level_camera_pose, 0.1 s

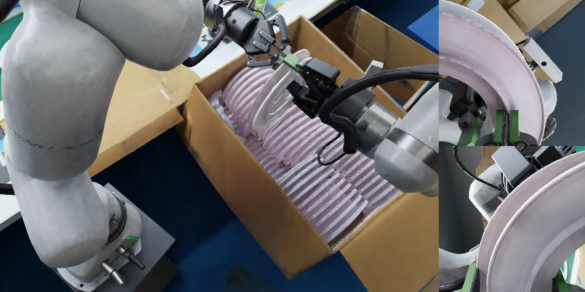R 134 547 419, -73 0 69, 0 100 0, 60. L 156 577 468, 73 -1 -68, 52 -64 57, 7. Camera 863, 0 91 42, 100 0 0
R534637355427500569500600500060 L539644367573499432552436557007

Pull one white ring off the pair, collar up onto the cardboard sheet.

L536645370573500431553436556000
